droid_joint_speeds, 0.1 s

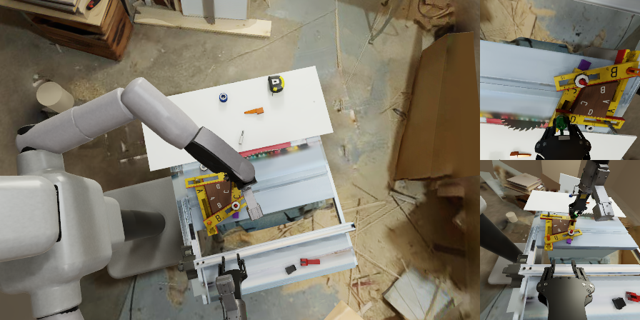R joints 80 74 -99 -91 51 -7 61, 401 -204 107, 7 79 -61, 100 -4 7, 41. L joints -102 6 126 -66 -51 57 -58, 482 77 42, -3 17 -98, -99 -17 0, 26. Camera 460 -84 1135, 4 18 -98, 97 -23 0

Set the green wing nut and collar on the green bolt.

[0.00, 0.00, 0.00, 0.00, 0.00, 0.00, 0.00, 0.42, -0.09, 0.01, 0.11, -0.15, 0.18, -0.41, -0.08, 0.70]
